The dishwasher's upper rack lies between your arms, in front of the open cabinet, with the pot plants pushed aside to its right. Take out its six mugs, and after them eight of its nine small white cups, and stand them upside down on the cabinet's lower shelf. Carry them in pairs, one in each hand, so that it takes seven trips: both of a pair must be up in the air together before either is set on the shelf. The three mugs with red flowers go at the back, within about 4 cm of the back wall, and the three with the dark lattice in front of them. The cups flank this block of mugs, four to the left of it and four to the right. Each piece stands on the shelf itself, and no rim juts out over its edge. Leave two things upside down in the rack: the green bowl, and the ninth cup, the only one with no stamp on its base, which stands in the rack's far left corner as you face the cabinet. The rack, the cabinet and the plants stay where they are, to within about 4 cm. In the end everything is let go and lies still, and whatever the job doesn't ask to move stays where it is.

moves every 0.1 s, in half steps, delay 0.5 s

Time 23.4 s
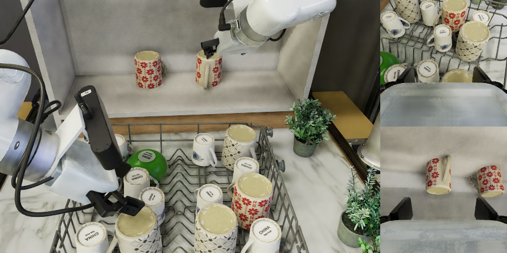C536 R525590453477564573404499471088 L478616351568570524467500594089

hold
R492506477500492500500
R473522419502466500500
R461546340502436500500
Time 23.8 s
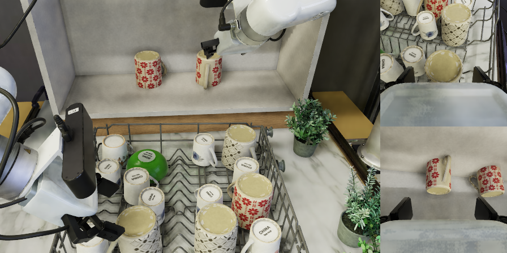C536 R525590453477564573404499471088 L473619345568571518475500597089

R479570271500414498500
R521586231498400496500
R573594230497398490500
R614592263497406486500
R621576322497424486500
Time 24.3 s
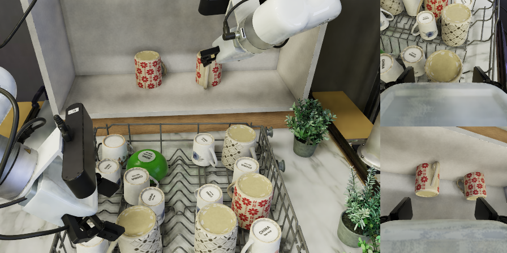C536 R520593441464563569411499454088 L473619345568571518475500597089

R588550400499454490500
R537520465498484496500
R509504493
hold
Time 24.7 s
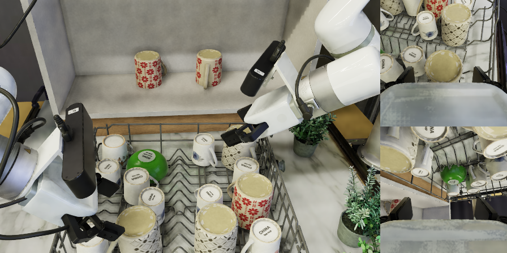C536 R527610386430566527463500407088 L473619345568571518475500597089

hold
hold
R494510499 L508510503
R486520501 L514520503
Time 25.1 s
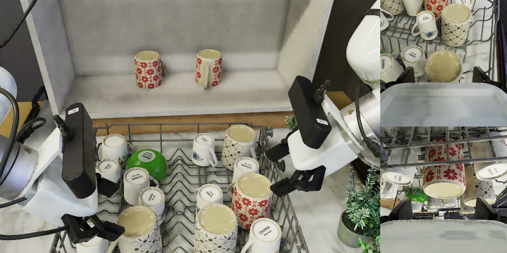C536 R542618368430571506491500400088 L473619345568571518475500597089

R482526502 L516524505
R484526503 L516524505
R484524503 L516524503
R484524503502498498500 L516524503
R484524503 L518524504
R484526503 L518524506
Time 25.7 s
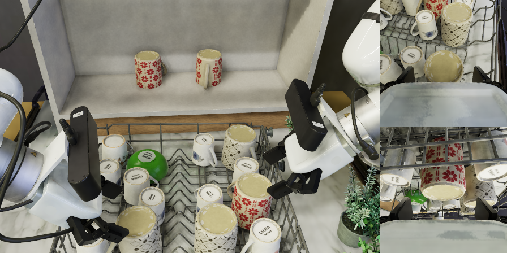C536 R540621368429570506491499400088 L475622345569571518475500597089

R482526502 L518524506
R484526501 L516522503
R490516501500500500472 L510514501502500500472
R498506502502500500472 L502504500502500500472
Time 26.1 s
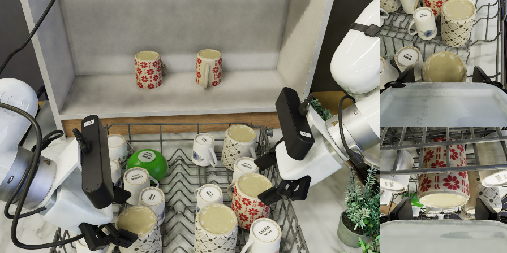C536 R536625368429571506492500400089 L479626346569571518475500597089

R500500500502500500479 L500500500500500500479
R500500498500500500482 L500500500500500500482
R500500498500500500482 L500500500500500500482
R500500498500500500482 L500500500500500500482
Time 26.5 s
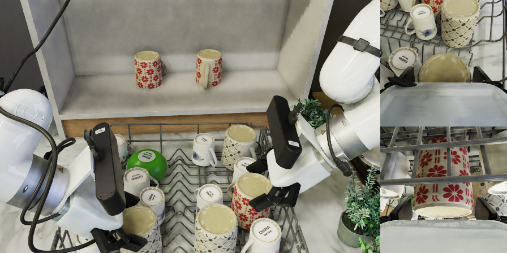C536 R533630369430571506492500400082 L482631347568571518474500597082

R500474498 L500474500
R500448500 L500448500
R496416500 L502418500
R498400500 L502400498
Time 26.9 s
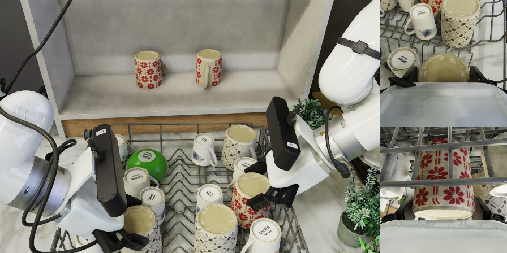C536 R533630369430571506491500400080 L482631347568571518475499597080

R483408537498516504490 L508396525498484498490
R469424573498532504490 L511400553498468498490
R479460550500522502490 L509440533498480498490
R493484509 L506476503496496498490
hold
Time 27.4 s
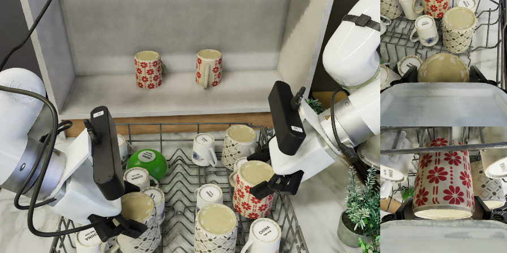C536 R533619369430572507492502400080 L482620347568571519475498597080

hold
hold
hold
R485496515500506502490
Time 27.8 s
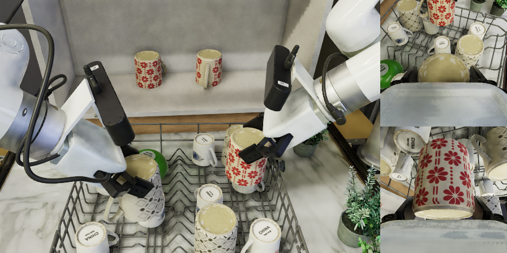C536 R529607378431570516478501403080 L483605354565571528462499592080

R447490557500526502490
R401484617502550502490
R374482673502568504490
R375488722503580506490
R397496752504586504490
R426508756504582504490
